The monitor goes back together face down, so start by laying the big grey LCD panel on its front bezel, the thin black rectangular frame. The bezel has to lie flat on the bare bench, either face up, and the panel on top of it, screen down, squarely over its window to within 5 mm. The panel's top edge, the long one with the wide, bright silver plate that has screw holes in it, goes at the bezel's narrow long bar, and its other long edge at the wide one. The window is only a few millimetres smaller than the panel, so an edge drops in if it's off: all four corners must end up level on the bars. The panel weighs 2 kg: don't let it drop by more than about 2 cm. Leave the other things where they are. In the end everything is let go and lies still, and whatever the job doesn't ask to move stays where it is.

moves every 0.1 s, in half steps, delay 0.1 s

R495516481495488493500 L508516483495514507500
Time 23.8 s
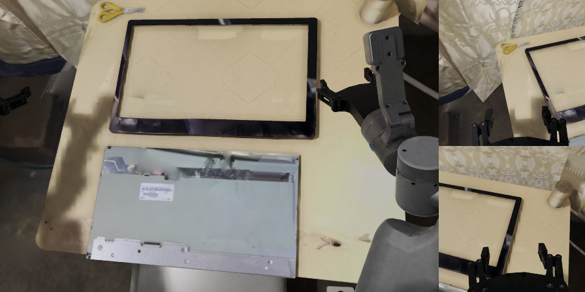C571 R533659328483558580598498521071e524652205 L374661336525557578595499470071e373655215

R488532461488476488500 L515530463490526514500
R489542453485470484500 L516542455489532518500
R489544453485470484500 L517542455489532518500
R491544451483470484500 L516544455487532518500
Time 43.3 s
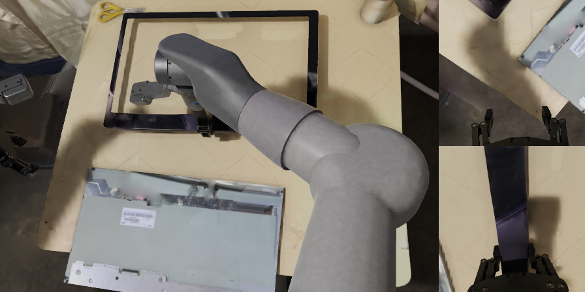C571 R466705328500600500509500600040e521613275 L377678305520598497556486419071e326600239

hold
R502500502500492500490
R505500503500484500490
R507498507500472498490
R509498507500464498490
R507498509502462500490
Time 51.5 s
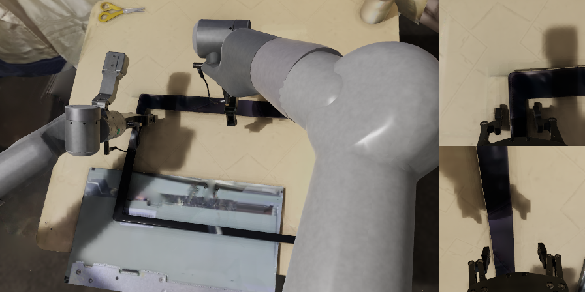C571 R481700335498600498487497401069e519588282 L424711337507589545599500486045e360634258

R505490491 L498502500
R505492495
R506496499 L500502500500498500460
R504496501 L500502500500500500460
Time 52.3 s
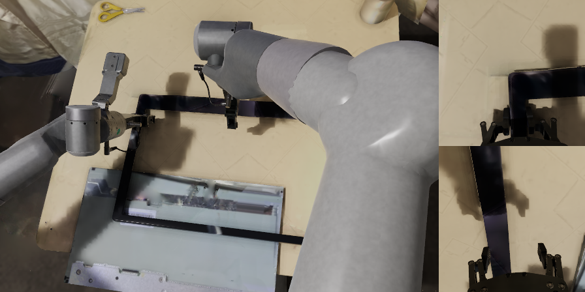C571 R482698333498600497487497401069e522586281 L424712337506589545599500487023e361634258

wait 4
R508496471497514509500 L502498512
R515494441494526517500 L503496522
R516496457496518513500 L503496518
R510496456494518513500 L505496536
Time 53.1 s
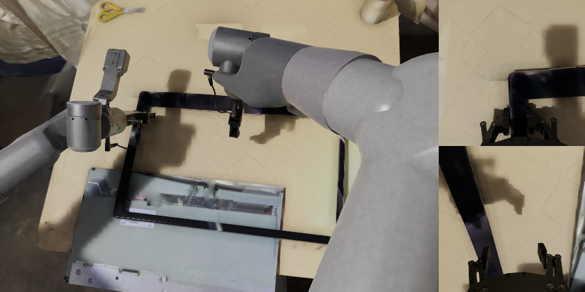C571 R484698327491600496476494403069e531586278 L424712339506589545599500487023e362634260

R509496438493524519500 L509498557
R513500454496516513500 L505494546
R512498456496516513500 L505496548
R508494444495524519500 L507502562
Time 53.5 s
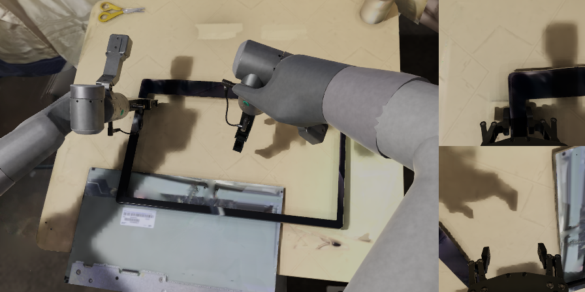C571 R486696318480598495464488407069e543587272 L426711348506589545599500487023e367633265

R515500451494520513500 L506498552
R512498448494518513500 L505498550
R511494438493526519500 L509500561
R511500454494518515500 L505496548e543492520
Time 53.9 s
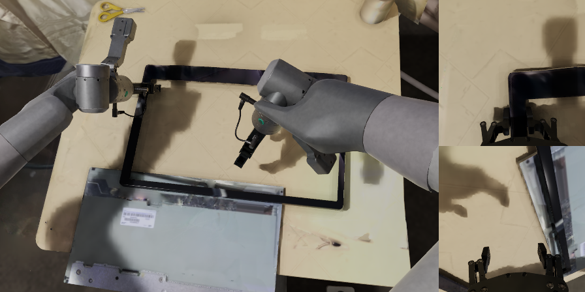C571 R489695307468595495451480415069e554588262 L427712359507589545599500486023e375630270

R511500454496518515500 L504498538e539492514
R511494440495524519500 L506504540
R513500454494518513500 L505498532
R509498454496518513500 L501498520
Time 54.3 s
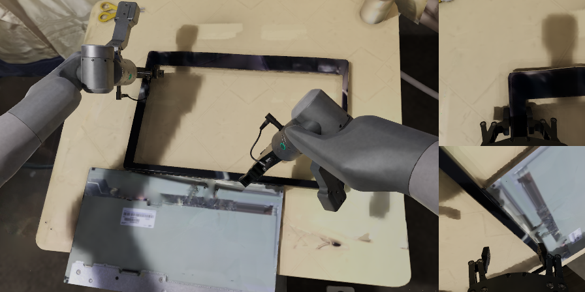C571 R491695297457590497442470424069e564589250 L428711367506589545599500487023e383627275

R511494442495526519500 L500504516
R513498452494518513500 L502500514
R513498452494518513500 L501500506
R511494440495526519500 L500504502502500500490
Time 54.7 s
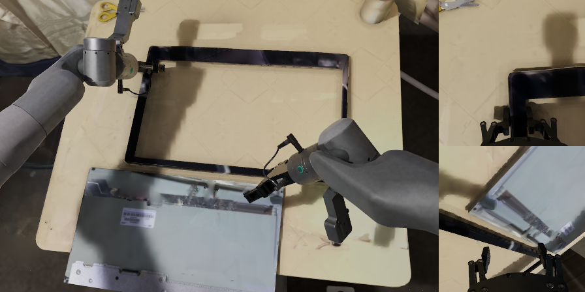C571 R494693288448585501435462434069e570589238 L429711370506589545599500487023e387626276

R513502452496518513500 L498504500
R511500452494518513500 L500508498502500498490
R511494442493526519500 L500508500
R513500450494518513500 L500506498
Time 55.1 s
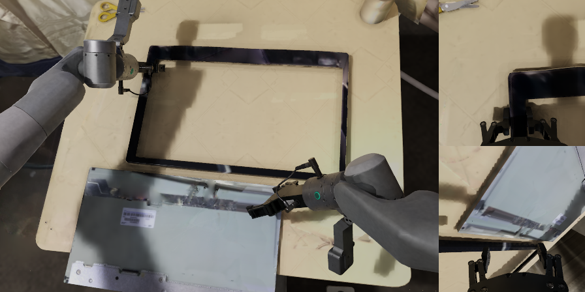C571 R496692279439579508431452446069e573588226 L429712371507588546599499487023e387626276

R513500450494518513500 L498506498502502500490
R513494439495526519500 L500508498504502499490
R513500450494518513500 L498506498
R511498450494518513500
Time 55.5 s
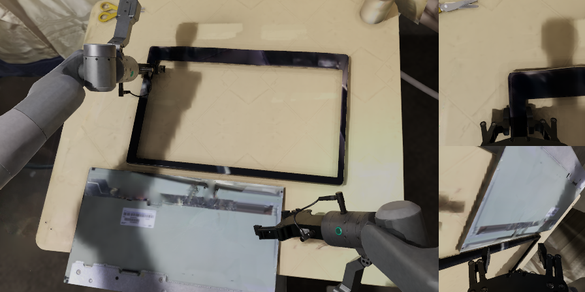C571 R499692268433572515429442459069e575585213 L429713371507588548599499486023e386627276

R511494442495526519500
R513500450492518513500
R511498450492518513500
R515494441495526519500
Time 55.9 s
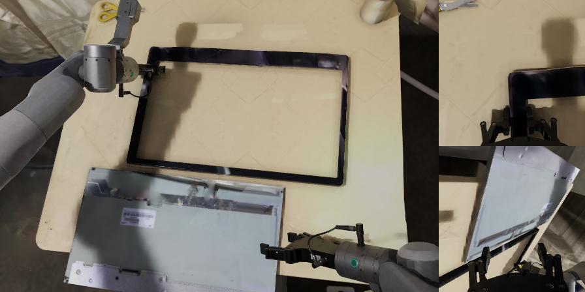C571 R501690259428565523431434471069e575582204 L429713370507588548599499486023e386627275

R513500450494518511500
R513502450492518511500e497480492
R513494441493526519500e498478498
R514504445492518511500
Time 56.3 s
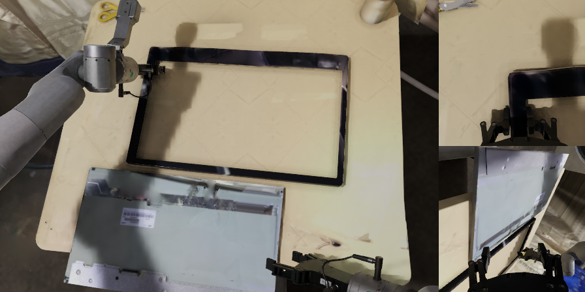C571 R504689251425557533436425484069e574579200 L429713370508588548599499486023e386627275

R508514446492518511500
R504518445495526519500
R495544438491524520500
R486558449490518516500
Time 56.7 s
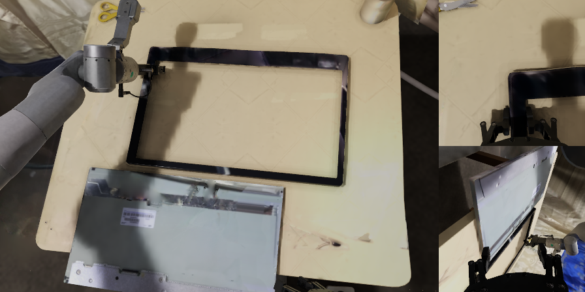C571 R506691241426550544443418498069e574580203 L429713370508588548599499486023e386627275

R482550460494510511500
R484544472495504507500
R487538484e493546509
R488532490e495536495
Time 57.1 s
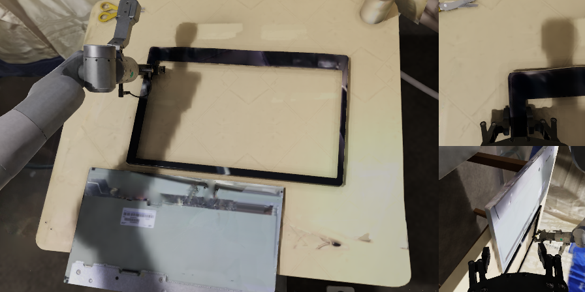C571 R504701236426546549450414505069e574593216 L429713370508588548599499486023e386627275

R494530489498502500500
R491524493
R491516495
R493512497500500502500
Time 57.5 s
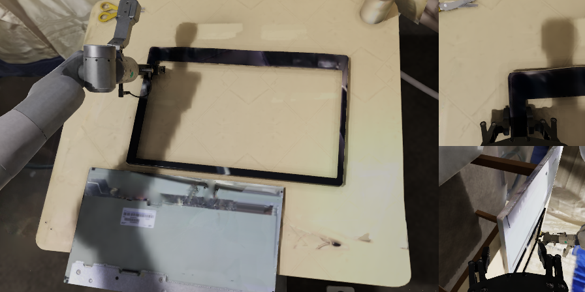C571 R503706235426546549450414506069e573599217 L429713370508588548599499486023e386627275

R496512499
R494512499
R494512499500502500500
R494510499
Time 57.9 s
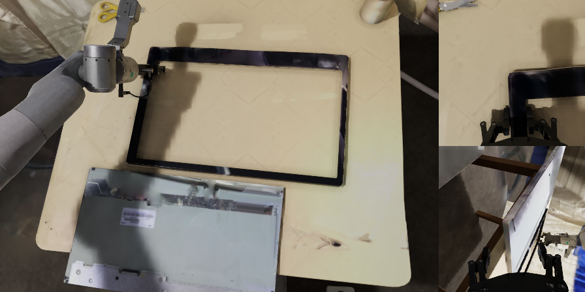C571 R502709235426546549450414506069e572602218 L429713370508588548599499486023e386627275

R495504497
Re501500492
hold
R501502496
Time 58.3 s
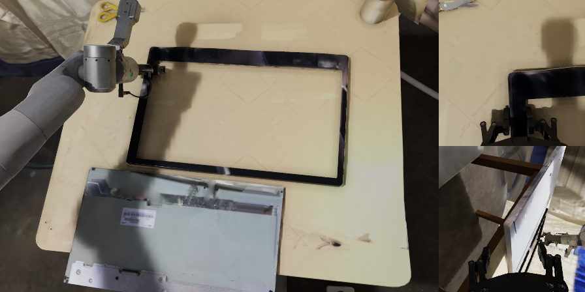C571 R501709235426546550450413506069e572603218 L429713370508588548599499486023e386627275

R499502496
hold
hold
hold
